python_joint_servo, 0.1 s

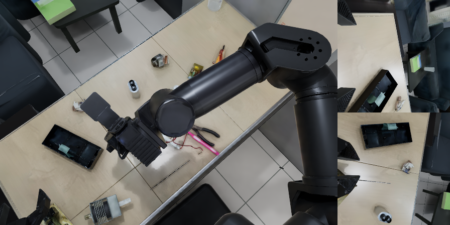R joints 74 -148 -80 -118 -152 13 -72, 452 13 209, 47 12 -87, 25 -97 0, 27. L joints -2 11 18 -135 -29 72 -61, 475 348 113, 78 -19 -60, -24 -97 0, 103. Camera 212 -8 904, 26 -19 -95, -59 -81 0
right.servo_j([1.287, -2.576, -1.399, -2.052, -2.655, 0.235, -1.253])
right.gripper.move(0.027)
left.servo_j([-0.028, 0.185, 0.321, -2.358, -0.510, 1.265, -1.059])
left.gripper.move(0.103)

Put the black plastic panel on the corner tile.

right.servo_j([1.297, -2.717, -1.370, -1.954, -2.603, 0.235, -1.177])
right.gripper.move(0.026)
